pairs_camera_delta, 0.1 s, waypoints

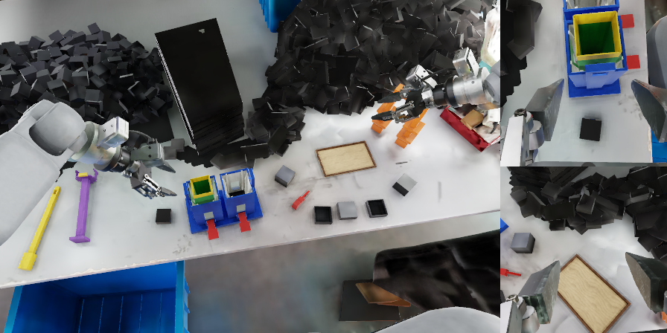R 337 -150 898, -64 9 76, 45 -76 47, 60. L -186 38 816, 52 34 79, 15 87 -47, 61. Camera 941, 0 -49 -87

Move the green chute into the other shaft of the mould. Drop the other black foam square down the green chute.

R: position x=-65 y=+28 z=-12 rotation rx=+0.5 ry=-5.1 rz=-4.5 grip=+7 | L: position x=-34 y=+31 z=+47 rotation rx=-1.2 ry=-2.5 rz=+4.3 grip=+1
